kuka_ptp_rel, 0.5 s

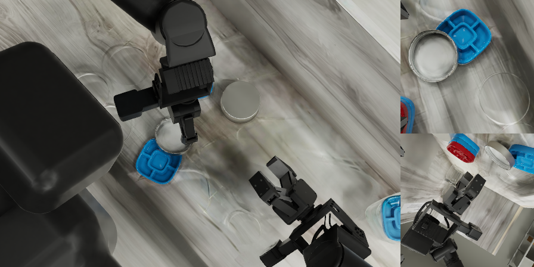R joints -20 -64 56 -92 95 -23 -64, 301 -167 197, -1 100 -1, -50 0 87, 107. L joints -65 23 -105 -91 -35 -38 -59, 263 17 73, -18 -6 -98, 40 91 -12, 107. Camera 145 -180 1201, 11 12 -99, 74 -68 0

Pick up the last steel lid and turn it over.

R: GRIP(106.6)
L: PTP_REL {A1 1.63, A2 -0.92, A3 0.01, A4 0.79, A5 1.20, A6 1.19, A7 0.14}
